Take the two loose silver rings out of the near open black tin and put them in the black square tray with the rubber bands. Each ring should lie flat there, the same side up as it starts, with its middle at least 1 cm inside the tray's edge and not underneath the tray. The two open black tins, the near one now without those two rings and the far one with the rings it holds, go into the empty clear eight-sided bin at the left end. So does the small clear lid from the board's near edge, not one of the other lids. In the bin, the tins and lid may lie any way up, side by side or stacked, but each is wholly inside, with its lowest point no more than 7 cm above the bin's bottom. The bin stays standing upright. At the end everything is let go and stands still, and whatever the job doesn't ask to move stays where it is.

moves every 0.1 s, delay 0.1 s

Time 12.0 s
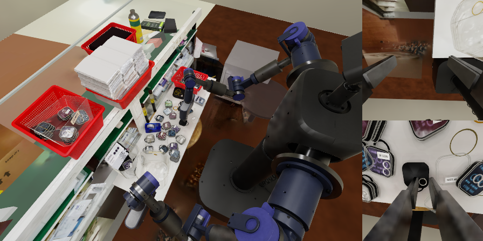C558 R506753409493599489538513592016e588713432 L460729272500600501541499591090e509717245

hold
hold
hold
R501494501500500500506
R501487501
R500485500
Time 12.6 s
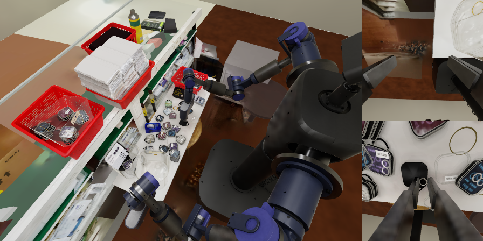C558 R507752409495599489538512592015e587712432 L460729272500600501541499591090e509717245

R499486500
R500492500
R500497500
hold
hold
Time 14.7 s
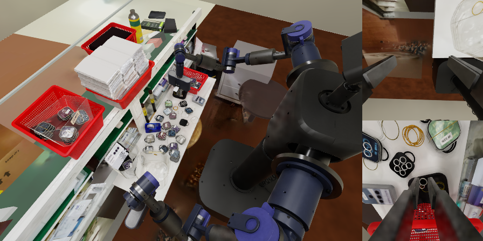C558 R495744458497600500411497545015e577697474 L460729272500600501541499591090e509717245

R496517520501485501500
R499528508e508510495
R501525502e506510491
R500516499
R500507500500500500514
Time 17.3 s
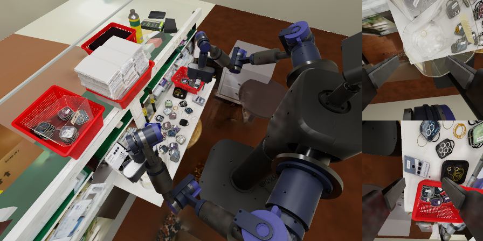C558 R530725456496600501404495528068e591704482 L462706312500600502562499578081e495700277

R554496525500500500519 L526498561509523502500
R540498524500500500506 L528501559510524502500
R527500519 L529503559511524503500e505500505
R513500510e515494518 L530509558510524503492e504502499
R504500503e505492515 L530514556510525502492
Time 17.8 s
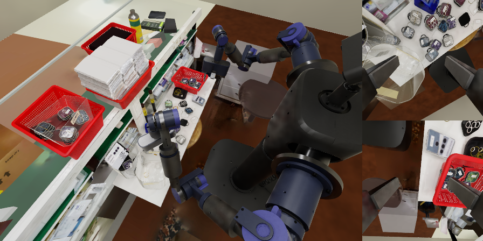C558 R551723467496600501404496528089e607707491 L475706346499598520589492544078e500699286

L529520554510525502500
L529524553510524502500
L529529551510523502500
L528532550510523502500e503506493
Re501494509 L528533550510523502500e500503494
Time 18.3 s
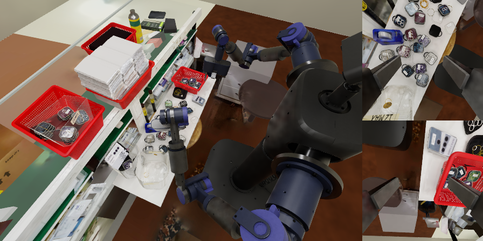C558 R552723467496600501404496528089e609706495 L489718375507592537600493497073e505703285

Re501492511 L526533549509523502500
L525535545508520502500
L524537543507517501500
L517534529503508500500
L509528518e500499501
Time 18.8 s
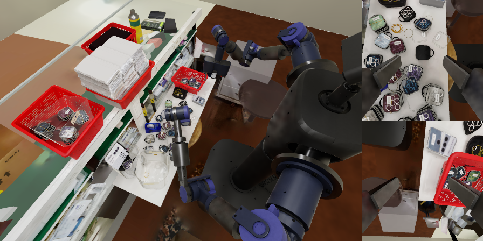C558 R552723467496600501404496528089e609704498 L500737399519587546592500462073e508703286

Re500494508 L505521511e495498498
Re501493509 L502515506
L501507503
L501502501
hold
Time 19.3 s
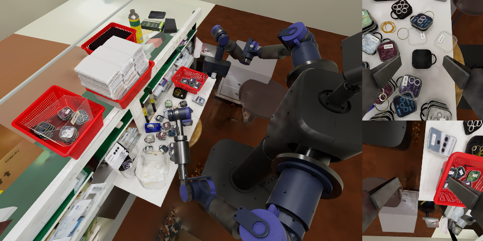C558 R552723467496600501404495528089e610702500 L503744404519587546592500462073e508703287

hold
L502507502
L503514505
L504516506500499500500
L504515506
L503511505e493497498
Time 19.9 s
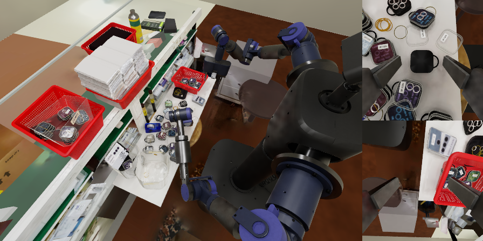C558 R552723467496600501404495528089e610702500 L504749406519587546593500462073e509704287

L502508504e490495498
L501506503
L500506503
L500504502500500500462
L500501501500500500462
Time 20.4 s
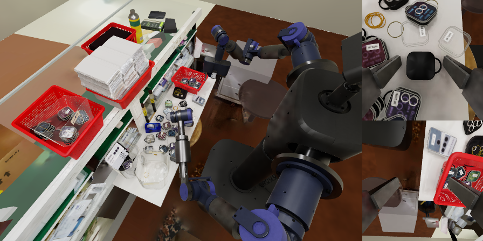C558 R552723467496600501404495528089e610702500 L505754407519587546593500463065e508703287

L500500500500500500479
L500500500500500500491
L500500500500500500491
L500500500500500500491
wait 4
L498487497
L497474493
L489464480497493500490
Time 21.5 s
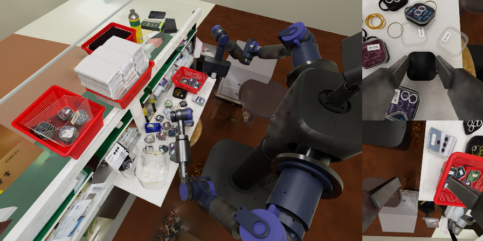C558 R552723467496600501404495528089e610702500 L505751407519587546593499462045e507702287

L482459468493485499490
L477460460492482499490
L475462456492481499490e481494488
L475463454491481499490e481492491
L475462454491481499490
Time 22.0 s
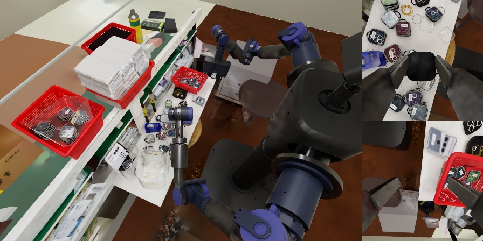C558 R552723467496600501404495528089e610702500 L496731388510592538599493492045e500700283

L475462455491481499490
L475463454491481499490
L475463454491481499490
L475464453491480498490
L473472450491480498490
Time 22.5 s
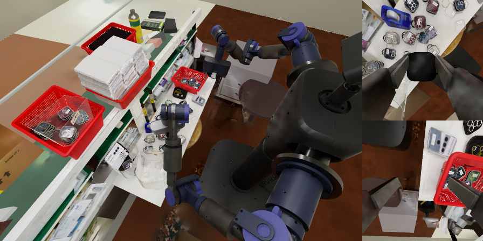C558 R552723467496600501404495528089e610702500 L484711362501597523595492530045e493695282

L472480447490480499490
L471491445490480499490
L470499444491480498490
L473504450492482498490
L478506457493485499490
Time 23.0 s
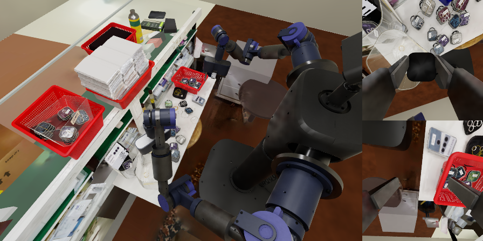C558 R552723467496600501404495528089e610702500 L470704334500600506577496563045e487692277

L485504469495491500490
L489503479498496500490
L495501491
L499500497e495498493
Le496497495
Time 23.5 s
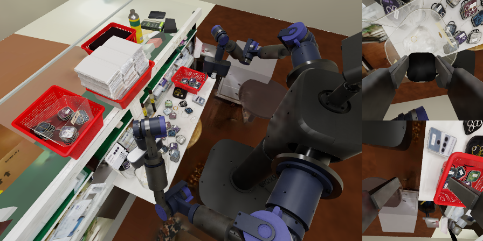C558 R552723467496600501404495528089e610702500 L464706321500600500569500572045e485693270

hold
hold
hold
L497512499499501502490
L494523497499502504490
L491539494498503508490
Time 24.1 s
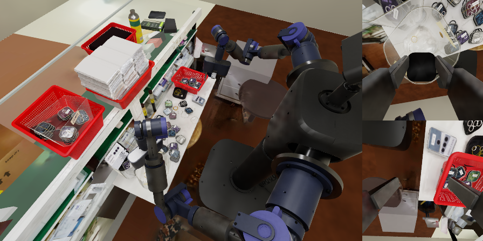C558 R552723467496600501404495528089e610702500 L463709321498600500570502571045e484694266

L488550493497503510490
L492552493498502507490
L496549495499501503490
L499535497
L500523498
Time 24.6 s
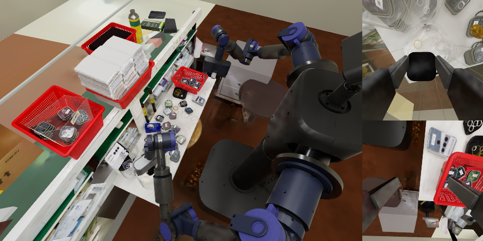C558 R552723467496600501404495528089e610702500 L460732319487599497572511568045e490702253

L501515500
L502513501
L504511503
L505510504
L503511503
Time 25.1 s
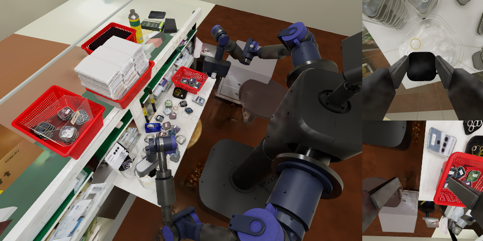C558 R552723467496600501404495528089e610702500 L460740319486599497572512568045e492705250

L501512501
L502514501502500497490
L503516502504500495490
L504516502505500494490
L504516503505501494490
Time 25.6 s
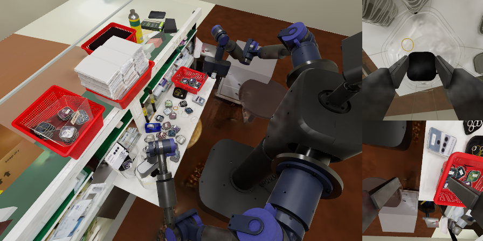C558 R552723467496600501404495528089e610702500 L462747321491600501573506568045e495707248

L502509501503501496514
L501502500501500499514
L500500500500500500507
hold
hold
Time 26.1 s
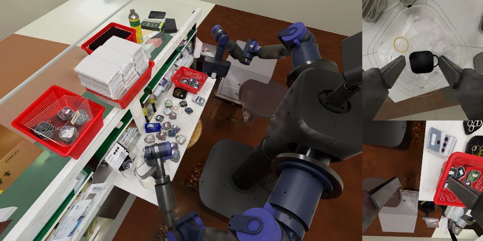C558 R552723467496600501404495528089e610702500 L462750322495600505573500568058e496708246

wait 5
L500488500500500500505
L500477500500500500505
L499469500
L500466500
L500456501501500501500
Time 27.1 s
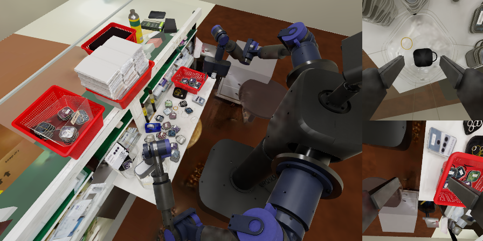C558 R552723467496600501404495528089e610702500 L462741321496600504573500568062e493706248

L499448502502501502500
L500441503503502502500
L501438504504502502500
L512446518505502503507e494484538
L523455531505503504507e502486545
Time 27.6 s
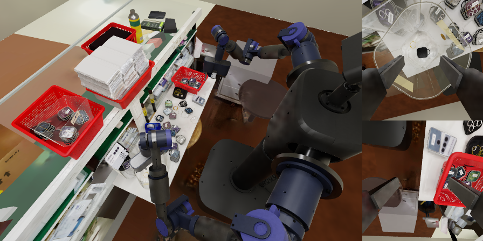C558 R552723467496600501404495528089e610702500 L463713323493599509574500567064e486698259

L534475542504503503500
L538491547503502503500
L541502549503503502500
L540506549504503502500
L540512547503502502500
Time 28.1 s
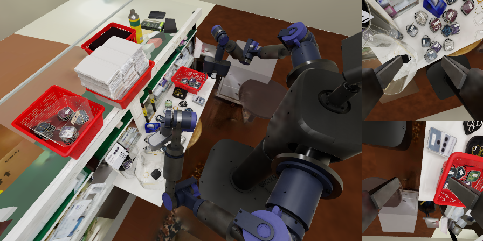C558 R552723467496600501404495528089e610702500 L480704346488598516577499563069e492695280

L540516546503502503500
L539520545503503503508
L539523544503503502508
L539523544503502502500
L539523544503502502500
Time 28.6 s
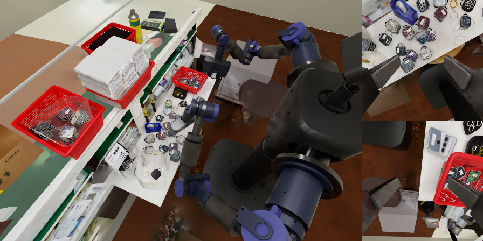C558 R552723467496600501404495528089e610702500 L500714371484596522580500560076e504697291

L539523544503502502500
L539523544503502502500e513494516
L539523544503503502500e510490518
L537522543503503503500
L530528540503502503500
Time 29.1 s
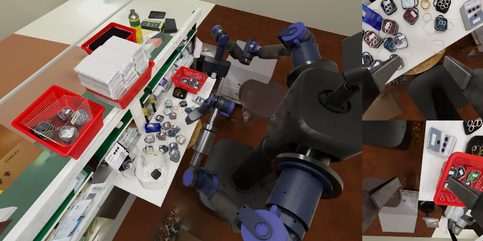C558 R552723467496600501404495528089e610702500 L519727395481594528582500557076e512696300

L523534536502501502500
L509532523e498492506
L499526512e487491501
L493519506
L496514505
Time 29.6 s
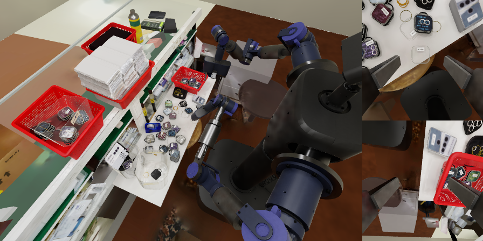C558 R552723467496600501404495528089e610702500 L526741408479593531583500556076e516693305

L499507503
Le493496500
Le493496500
hold
hold
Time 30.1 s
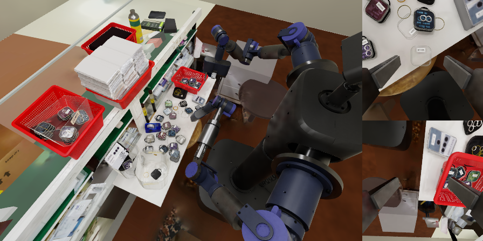C558 R552723467496600501404495528089e610702500 L525745409479593530583501556076e515692305

hold
L496506503
L492513505
L492515506
L494516506e492493501
L497512504e490492502
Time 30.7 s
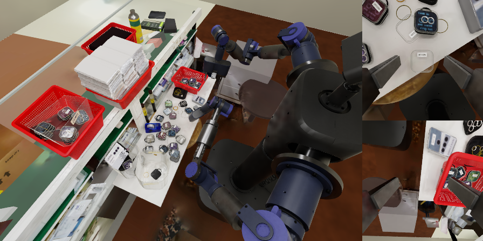C558 R552723467496600501404495528089e610702500 L523749411479593531583500556076e515692305

L496508503
L498507503
L498507502
L499504501500500500466e494495501
L500501500500500500466e493495501
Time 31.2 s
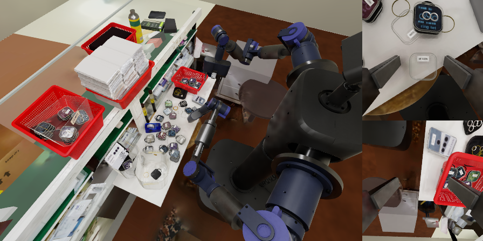C558 R552723467496600501404495528089e610702500 L521754413479593531583500556068e513690306

L499500500500500500483
L500500500500500500492
L500500500500500500492
L500500500500500500492
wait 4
L498488497
L496475494
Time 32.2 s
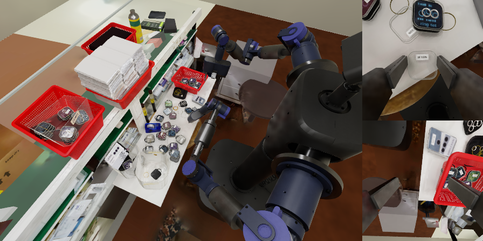C558 R552723467496600501404495528089e610702500 L521753412479593530583500556051e510689306

L486466481499499499490
L478462469497498497490
L471465460496498497490e464490481
L470467456496498497490e465491478
L467468455495497497490
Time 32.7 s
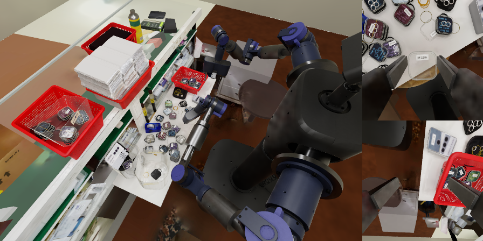C558 R552723467496600501404495528089e610702500 L512736398482595526581499558051e499685299

L468469455495497496490
L468468455495498496490
L469468455496498497490
L469468455496497497490e482496479
L469469455495497496490e484496480
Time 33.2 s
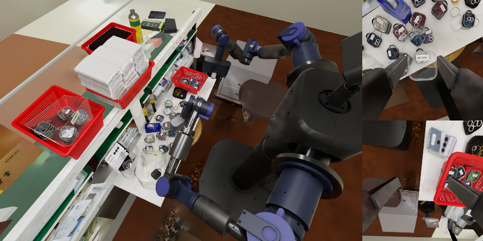C558 R552723467496600501404495528089e610702500 L497719373488598517579499562051e485682286

L469470455495498496490
L468471454496498497490
L467478452496497497490
L465485450495497496490
L465494448495497496490e489505468
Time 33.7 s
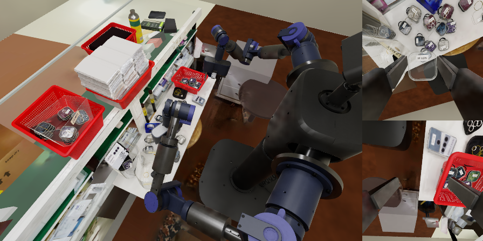C558 R552723467496600501404495528089e610702500 L481705348494600508576499565051e476679273

L465501448495497497490e493509465
L470506454496498497490
L473506460496498497490
L481505472498498498490
L488503481
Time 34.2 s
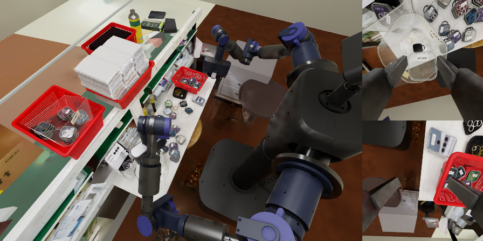C558 R552723467496600501404495528089e610702500 L466705325499600501573500568051e472680257

L494501490
L498500497
hold
hold
L498514498498501502490
L496527496496501504490
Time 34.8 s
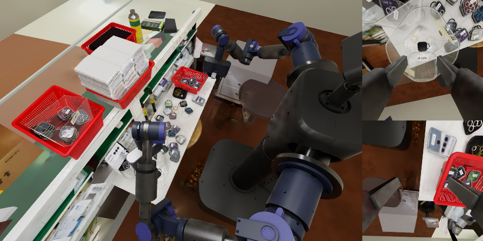C558 R552723467496600501404495528089e610702500 L463707320500600500573500569051e472681252

L494544493494502506490
L493556492493502507490
L496553494496501504490
L499546496
L499532498e512516493
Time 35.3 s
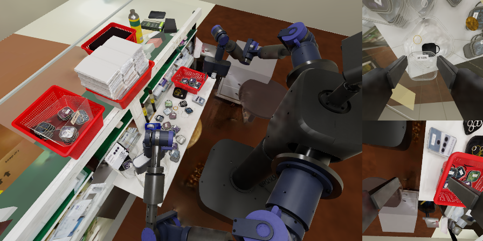C558 R552723467496600501404495528089e610702500 L461730318491599492575512566051e476688247

L500520499e510512498
L503514502
L505512502
L505512503
L504512503
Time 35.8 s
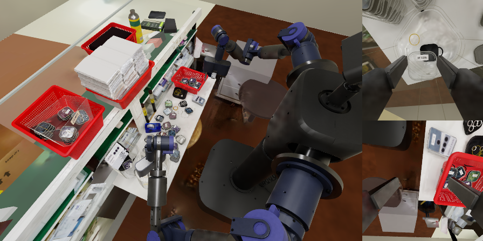C558 R552723467496600501404495528089e610702500 L461740318491599492574512566051e480693244

L503513502501500498490
L502514502503500496490
L503514503505500494490
L505514503506500492490
L503509501504499495514
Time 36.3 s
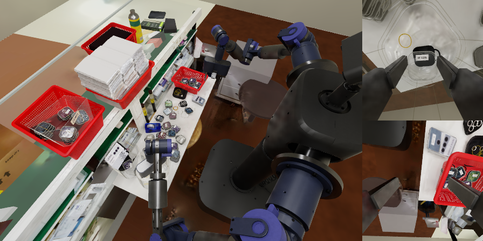C558 R552723467496600501404495528089e610702500 L463747320498600498575503566051e482695242

L501503500501499499514
L500500500500500500507
hold
hold
hold
